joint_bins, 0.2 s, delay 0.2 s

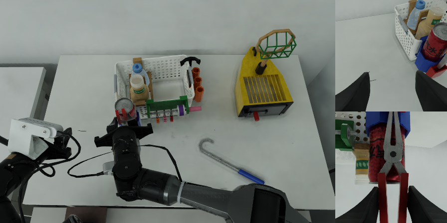R joints 75 117 -101 -60 57 -96, 288 157 225, 83 24 -51, -28 96 1, 29. L joints 42 47 -43 -51 65 66, 237 308 267, 80 -18 -58, -22 -98 0, 49. Camera 3 14 854, 44 3 -90, 2 -100 -3

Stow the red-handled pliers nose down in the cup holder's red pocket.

128 128 131 126 126 132 55 128 128 128 128 128 128 140
